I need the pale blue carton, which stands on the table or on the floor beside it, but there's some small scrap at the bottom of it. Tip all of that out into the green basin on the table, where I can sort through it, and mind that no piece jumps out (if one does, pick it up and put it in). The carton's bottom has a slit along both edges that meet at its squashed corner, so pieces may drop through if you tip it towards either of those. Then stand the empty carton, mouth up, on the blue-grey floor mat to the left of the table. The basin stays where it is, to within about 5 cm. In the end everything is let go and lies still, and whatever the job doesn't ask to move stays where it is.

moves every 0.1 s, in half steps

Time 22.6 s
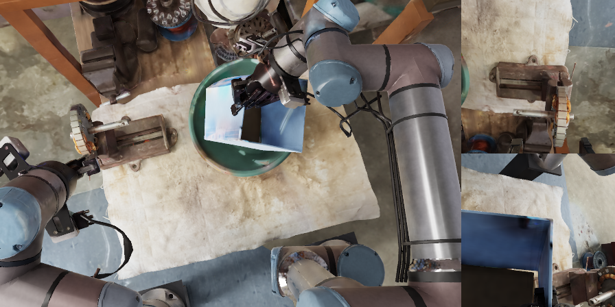C575 R501704329448581473417445495005 L425685295487589543405502468052

R352544466456558422495 L613530460487470495500
R350550463455562428495 L614530457487466495500
R353556460454568440495 L613534452487466495500
R355560458455572449495 L611540450487466495500
R358564455460580462495 L608548445488472498500
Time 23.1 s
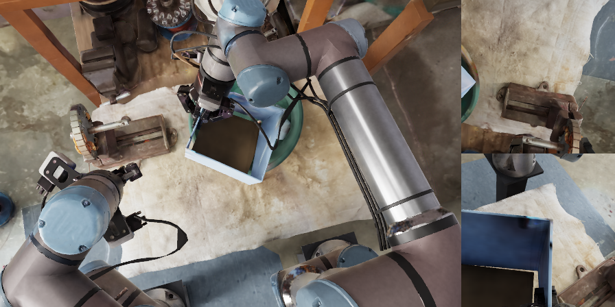C575 R479711323468588466408481534005 L442691288483593534412501452052

R361566451466586473495 L607554443492476499500
R373562451477584483495 L600560444494482499500
R387560452485580491495 L594566445496486499500
R414548459491566496495 L581562450496490499500
R435536467496550499495 L569558456498492500500
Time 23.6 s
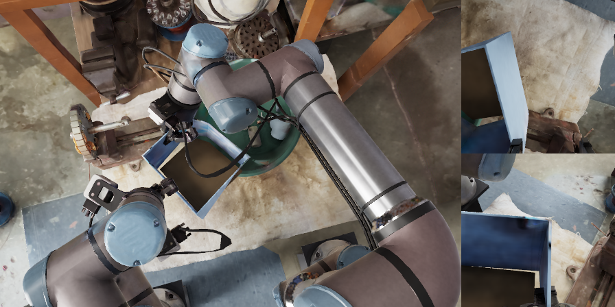C575 R461721317463588469429495570005 L457699280481594529417501444052

R459520478498534502495 L553546465
R476512485500520502495 L539536475
R487504491500510502495 L523524484
R493502495 L514516490
R496500497 L507508493
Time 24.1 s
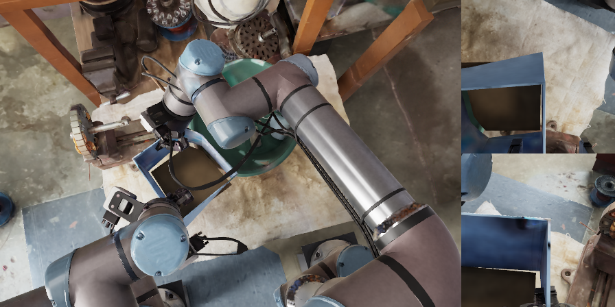C575 R457723315460587473437495578005 L463704277481594528418500443052

L503504496
hold
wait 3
L502516502
L506532503
L502558511
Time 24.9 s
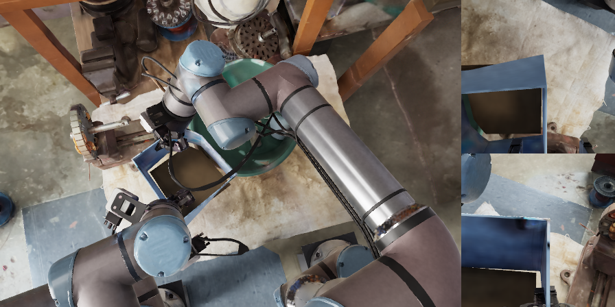C575 R457723314459587473437495578005 L463706276480594528418500443052

L499582518
L494590523
L489594524
L487584524500500500460
L486572522500500500460
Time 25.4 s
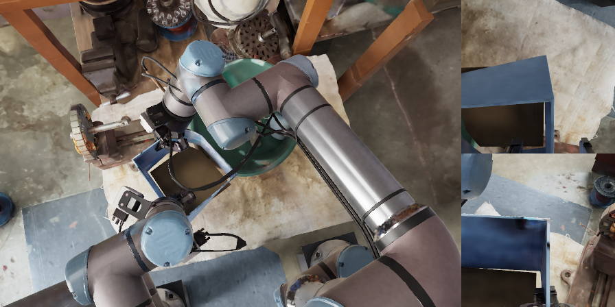C575 R457723314459587473437495578005 L462719279481594528418500443052

L489550516500500500460
L494532511
L497518507500500500461
L499508504500500500475
L499504504500500500488
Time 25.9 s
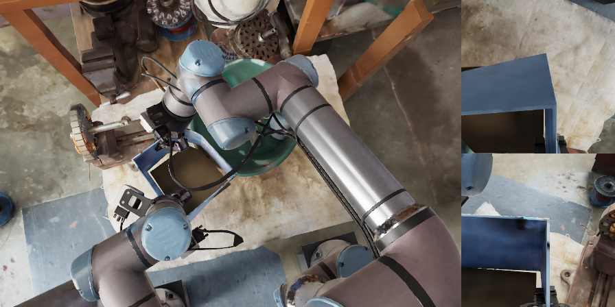C575 R457723314459587473437495578005 L461724281481594528418500443009

L500502502500500500488
hold
hold
hold
hold
R500500500500500500540
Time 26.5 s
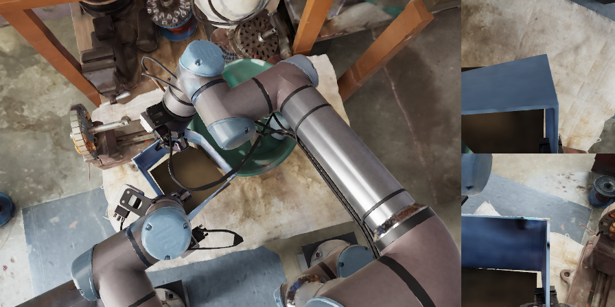C575 R457723314459587473437495578005 L461725281481594528418500443005

R500500500500500500540
R500500500500500500540
R500500500500500500540
R500500500500500500534
R500500500500500500519
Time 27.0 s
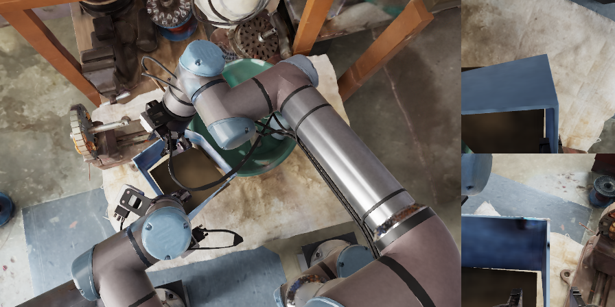C575 R457723314459587473437495578045 L461725281480594528418500443005

R500500500500500500506
R500500500500500500506
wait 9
R506486503
R513472509
R531434520
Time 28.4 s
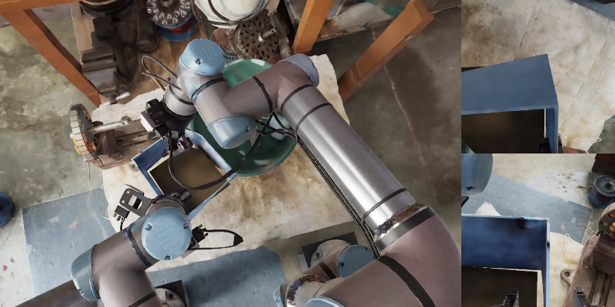C575 R458722315459587473437495578051 L461724281481594528418500443005

R547398529
R560370538 L489500506500502500496
R567354543 L478502510500506500496
R560370538 L448504517498516500496
R551390532 L423506522498526500496
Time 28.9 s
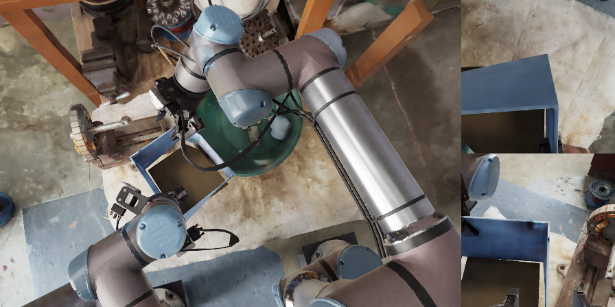C575 R466704320459587473437495578051 L458724282481594528416500445005

R535426521 L396506513496542499496
R522454512 L377504503496558497496
R513474507 L366502477496568497496
R507486503 L362498454497574495496
R504492501 L351498429497568495496
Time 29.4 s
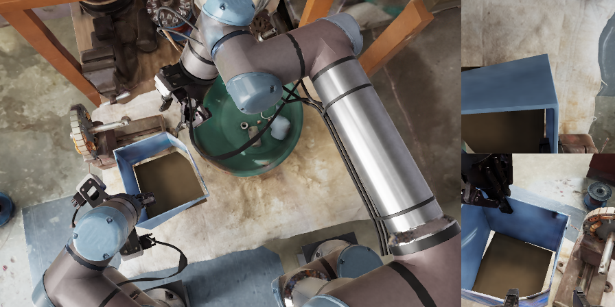C575 R469697322459587473437495578051 L440725281491595530404500471005

R502496500 L340500411499560496496
L321506405498542498496
L305512402500526498496
L289524411502514498496
L281534420502508500496
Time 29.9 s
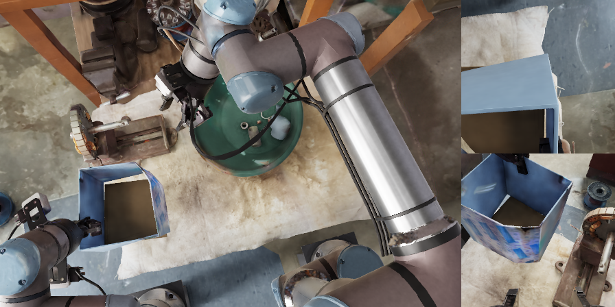C575 R469696322459587473437495578051 L413726268499596529400501492005

L274546435
L272556445
L272570455
L273584461
L280604466
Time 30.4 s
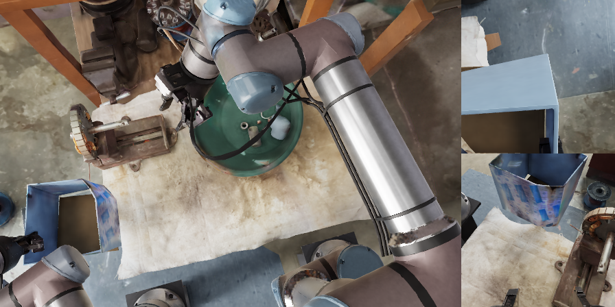C575 R469696323459587473437494578051 L379735261499595530400501493005

L288618470
L306642471
L322660472
L348682473
L371700473
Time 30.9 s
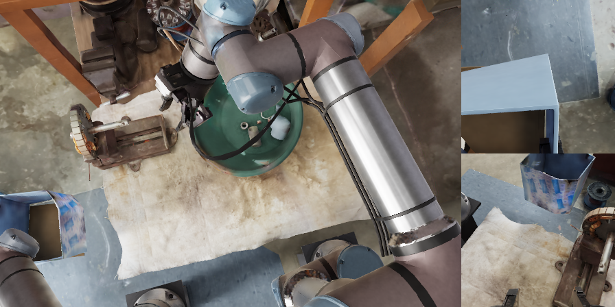C575 R469696322459587473437495578051 L351756257499595530400501493005

L399716473
L422726473
L446734473
L464738473
L478742476
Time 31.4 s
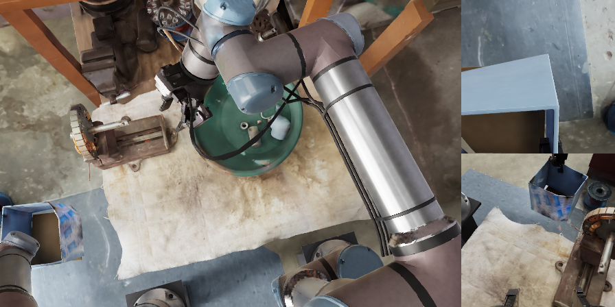C575 R469696322459587473437495578051 L338789254499595530400501493005

L488742477
L495732481
L501720484
L502688488
L503660493
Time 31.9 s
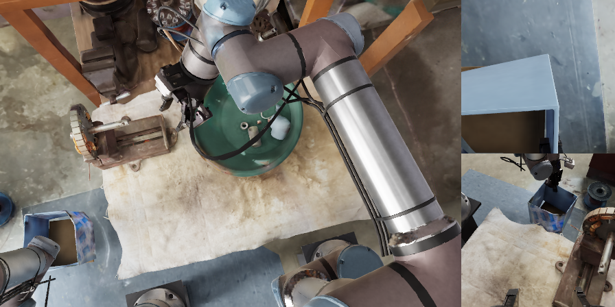C575 R469696322459587473437495578051 L337823251499595530400501493005

L505624495
L505594497
L502568498
L502552498
L502534500
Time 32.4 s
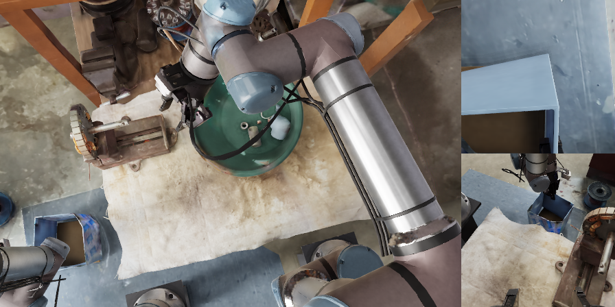C575 R469696322459587473437495578051 L337837251499595530400501493005

L502522500
L502512500
L502506500
L502504500
hold
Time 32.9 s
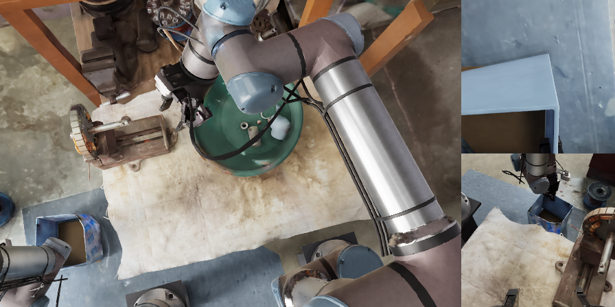C575 R469696322459587473437495578051 L337839251499595530400501493005

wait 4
L500506498
L500512498
L500512498500500500540
L500510498500500498540
L500506498500500498540
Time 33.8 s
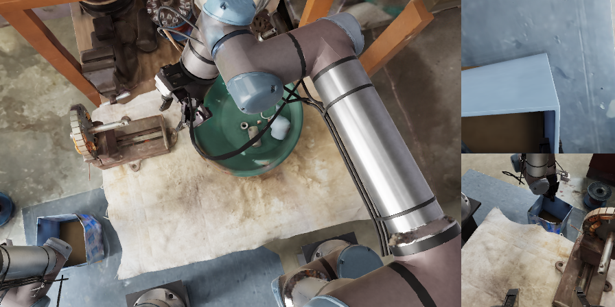C575 R469696322459587473437495578051 L337840251499595530400501493011

L500502500500500500540
L500502500498500500535
L500500500498500500521
L500500500498500500508
L500500500500500500508
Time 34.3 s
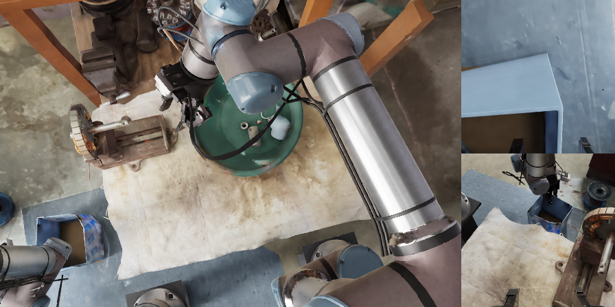C575 R469696322459587473437495578051 L338841251500595530400502493051

hold
hold
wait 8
L501490496
L501480492
L503450484
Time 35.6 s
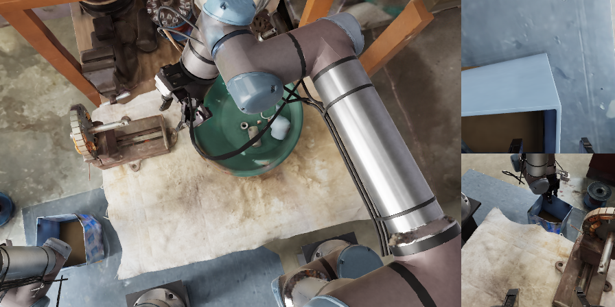C575 R469696322459587473437495578051 L337839250499595530400502493052

L504424476
L512396468
L518376461
L528370461
L536372462
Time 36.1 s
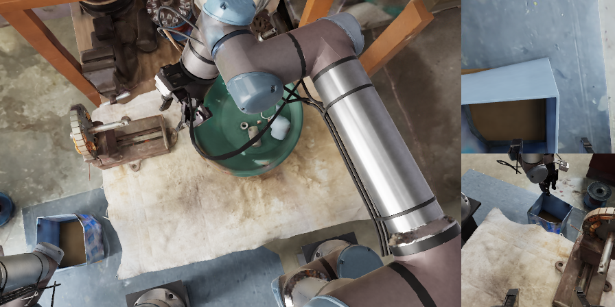C575 R469696322459587473437495578051 L339824246500595530400502493052

L535394468
L533418476
L523446484
L516468491
L509484496
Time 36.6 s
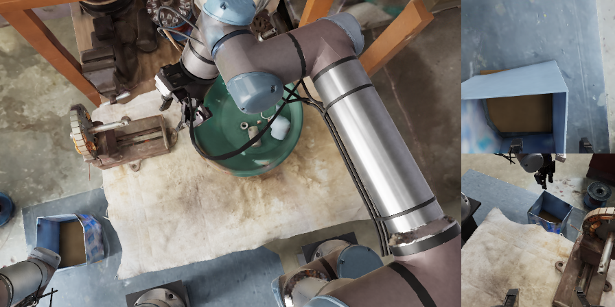C575 R469696322459587473437495578051 L343813242499595530400502493052

L505492497
L502496498
hold
hold
hold
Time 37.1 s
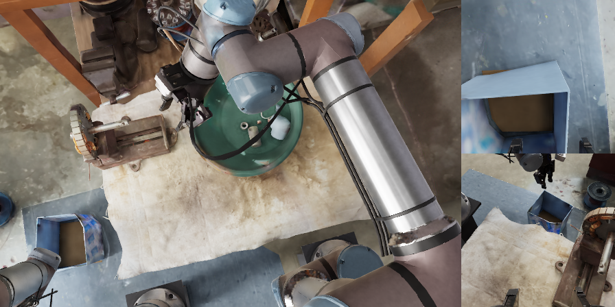C575 R469696322459587473437495578051 L344812242500595530400502493052

hold
hold
hold
hold
hold
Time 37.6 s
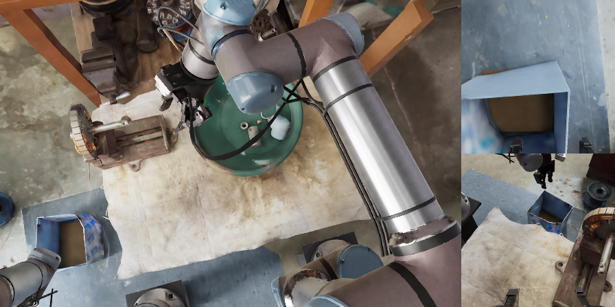C575 R469696322459587473437495578051 L344812242500595530400502493052

hold
hold
hold
hold
hold
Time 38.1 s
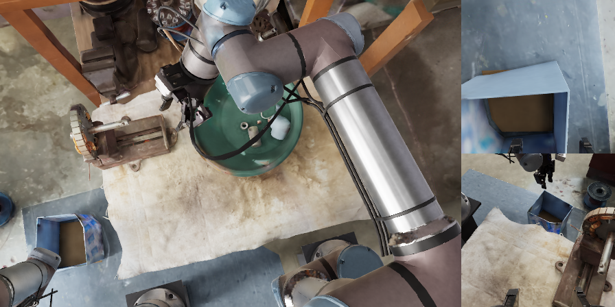C575 R469696322459587473437495578051 L344812242500595530400502493052

done
